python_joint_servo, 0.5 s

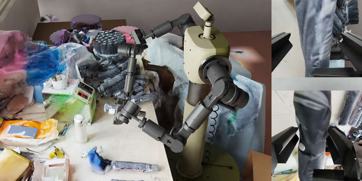R joints -26 90 32 -77 58 79 -117, 448 51 187, 20 49 -85, -6 87 49, 47. L joints -121 -87 117 -88 -65 77 -23, 495 56 193, 6 -86 -50, -24 -50 83, 72. Camera 533 1500 1315, -8 -82 -56, -99 10 0
right.servo_j([-0.456, 1.565, 0.561, -1.348, 1.011, 1.387, -2.044])
right.gripper.move(0.047)
left.servo_j([-2.112, -1.525, 2.037, -1.542, -1.135, 1.345, -0.399])
left.gripper.move(0.072)

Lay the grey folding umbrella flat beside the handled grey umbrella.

right.servo_j([-0.462, 1.569, 0.566, -1.353, 1.008, 1.391, -2.045])
right.gripper.move(0.003)
left.servo_j([-2.107, -1.549, 2.054, -1.520, -1.115, 1.324, -0.391])
left.gripper.move(0.032)
